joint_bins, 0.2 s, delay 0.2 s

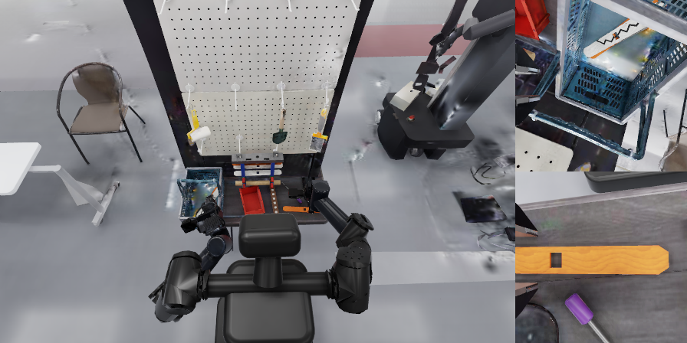R joints -42 -24 58 -55 30 26 67, 506 -257 32, 0 0 -100, 100 -6 0, 47. L joints 6 25 -32 -133 97 -63 55, 433 236 264, 81 14 -57, 48 39 78, 21. Camera -156 18 1342, 57 1 -82, 0 -100 -1

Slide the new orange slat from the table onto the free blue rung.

127 132 128 137 127 123 124 114 128 128 128 128 128 128 128 52
